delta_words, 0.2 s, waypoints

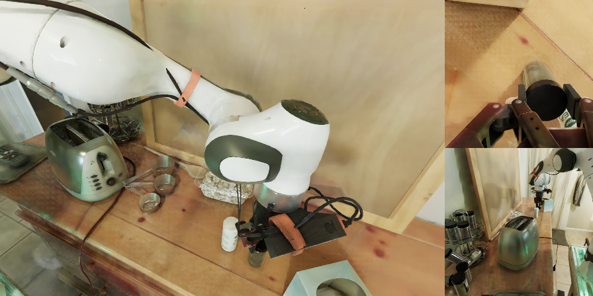R 120 466 278, 0 100 0, -95 0 -30, 45. Camera 544, 4 58 81, 100 -6 0

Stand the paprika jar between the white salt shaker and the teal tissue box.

R left 1 down 2 away 2 tipaway 0 open 16
